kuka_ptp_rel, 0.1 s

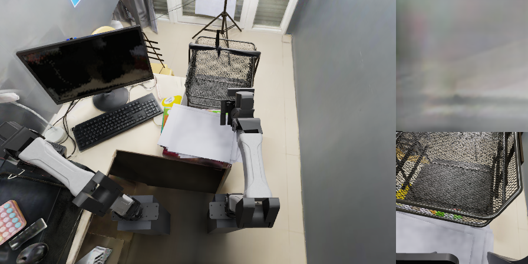R joints -1 72 72 -42 -1 -1, 334 -213 217, 73 0 -68, 0 -100 0, 74. L joints 58 84 94 -79 -7 -17, 136 446 227, 7 37 -93, 97 -24 -2, 58. Camera -121 -48 984, 46 -2 -89, -2 -100 1

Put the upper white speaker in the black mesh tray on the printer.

L: PTP_REL {A1 2.00, A2 -1.57, A3 -1.16, A4 0.11, A5 0.87, A6 2.33}
L: GRIP(17.0)
